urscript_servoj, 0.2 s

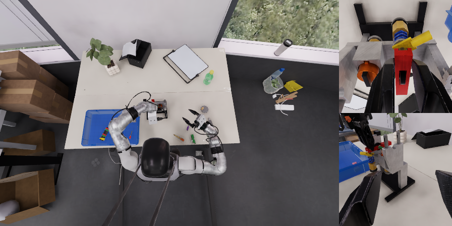R joints 4 -68 -7 -16 67 2 43, 283 -153 194, 60 80 -7, 80 -60 -2, 59. L joints -125 45 -108 10 -8 -30 -67, 318 56 161, 27 3 -96, -10 99 1, 18. Camera 19 -43 1053, 30 0 -95, 3 -100 1
servoj([0.0774, -1.1908, -0.1300, -0.2855, 1.1744, 0.0431, 0.7463]) # right
rq_move(74) # right
servoj([-2.1810, 0.7913, -1.8870, 0.1680, -0.1353, -0.5295, -1.1735]) # left
rq_move(201) # left

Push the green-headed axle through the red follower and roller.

rq_move(72) # right
servoj([-2.1748, 0.7884, -1.8872, 0.1701, -0.1378, -0.5311, -1.1746]) # left
rq_move(245) # left
